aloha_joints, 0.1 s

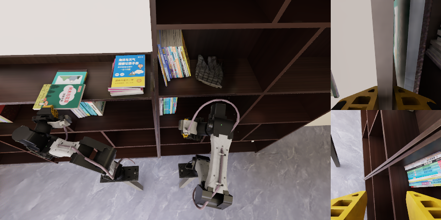R joints -14 50 65 -89 -45 -100, 149 -139 366, 36 64 -68, 92 -11 38, 40. L joints 71 78 50 30 73 89, 257 486 429, 100 -3 1, 1 2 -100, 11. Camera -159 -23 1056, 52 -3 -86, -5 -100 1
[1.245, 1.363, 0.876, 0.529, 1.278, 1.546, 0.12, -0.251, 0.874, 1.134, -1.560, -0.777, -1.739, 0.42]

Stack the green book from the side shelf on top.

[1.244, 1.356, 0.836, 0.541, 1.268, 1.533, 0.41, -0.251, 0.874, 1.134, -1.560, -0.777, -1.739, 0.42]
